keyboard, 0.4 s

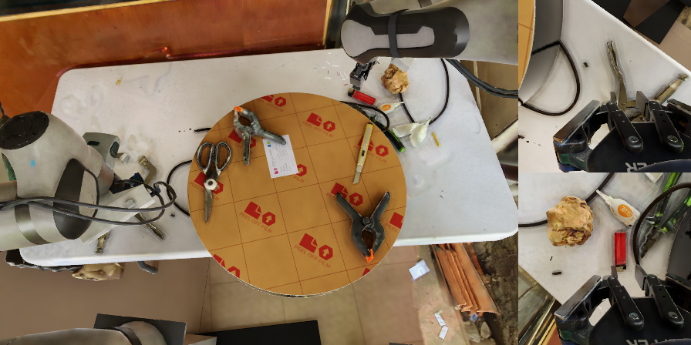R 232 697 574, 2 100 2, -53 3 -85, 34. L -326 699 232, 1 100 0, -81 1 -58, 36. Camera 763, -4 91 41, 100 5 0

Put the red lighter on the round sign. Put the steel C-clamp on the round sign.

-
